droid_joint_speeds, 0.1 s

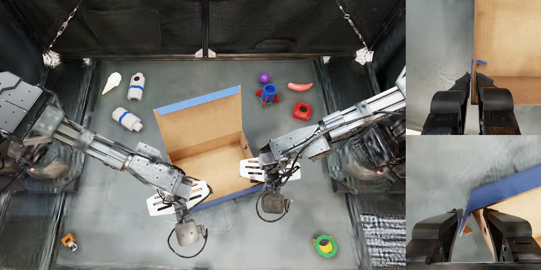R joints 13 2 35 0 52 -74, -62 -167 59, 0 0 -100, 7 100 0, 28. L joints -19 22 6 0 61 51, -135 60 60, -1 0 -100, 33 -94 0, 5. Camera -295 -15 828, 43 2 -90, 1 -100 -2

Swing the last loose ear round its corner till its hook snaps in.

[-0.06, 0.00, -0.01, 0.04, -0.03, -0.59, 0.70, 0.00, 0.00, 0.00, 0.00, 0.00, 0.00, 1.00]
